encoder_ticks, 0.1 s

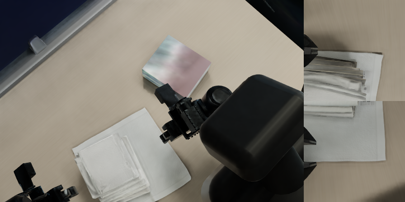R joints 14 -8 26 -113 -96 50 -82, 219 12 83, 7 28 -96, -20 -94 -29, 29. L joints -16 61 -30 -89 67 78 -22, 303 356 90, -9 -45 -89, -19 -87 46, 0. Camera 128 177 1209, 19 -18 -97, -69 -72 0
2205,1958,2349,764,952,2618,1114,29,1863,2744,1710,1034,2814,2937,1798,0

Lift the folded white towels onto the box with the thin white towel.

2167,1966,2402,851,1004,2571,1136,28,1854,2700,1655,1091,2759,2886,1754,0
